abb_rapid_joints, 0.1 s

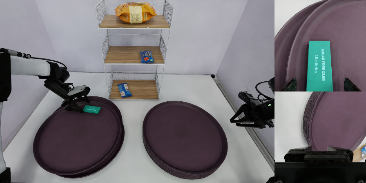R joints -16 78 57 -65 -31 -8, 247 -379 149, 19 49 -85, 7 86 50, 33. L joints -2 125 90 -61 45 99, 381 266 76, -11 -70 -71, -99 15 0, 67. Camera -84 5 589, 75 0 -66, 1 -100 1
T_ROB_R: MoveAbsJ [-15.8,78.1,56.8,-64.5,-31.3,-7.6], vmax, fine, tool0;
T_ROB_R: g_MoveTo 33.1;
T_ROB_L: MoveAbsJ [-2.3,124.9,89.7,-60.5,45.4,99.0], vmax, fine, tool0;
T_ROB_L: g_MoveTo 66.7;

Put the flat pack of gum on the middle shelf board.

T_ROB_R: g_MoveTo 34.2;
T_ROB_L: MoveAbsJ [-2.3,126.3,89.6,-59.3,45.3,99.1], vmax, fine, tool0;
T_ROB_L: g_MoveTo 58.4;
